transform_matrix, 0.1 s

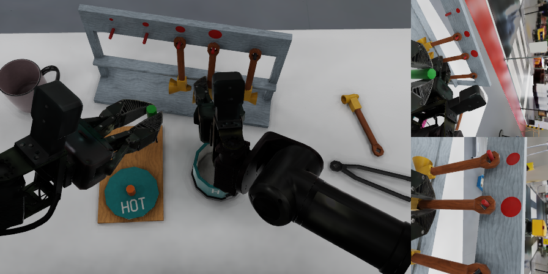R 614 -40 104, 89 10 -44, 9 -100 -4, 13. L 454 59 268, 64 -62 -45, -69 -72 2, 15. Camera 147 2 865, 41 -4 -91, -2 -100 3
right matrix: 0.446 0.087 0.891 0.614 0.000 -0.995 0.097 -0.040 0.895 -0.043 -0.444 0.104; gripper: 0.013
left matrix: 0.336 -0.689 0.641 0.454 -0.297 -0.724 -0.622 0.059 0.893 0.019 -0.449 0.268; gripper: 0.015

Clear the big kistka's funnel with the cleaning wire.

right matrix: 0.444 0.087 0.892 0.615 -0.001 -0.995 0.097 -0.040 0.896 -0.044 -0.441 0.105; gripper: 0.000
left matrix: 0.335 -0.690 0.642 0.454 -0.297 -0.724 -0.622 0.059 0.894 0.018 -0.448 0.268; gripper: 0.000
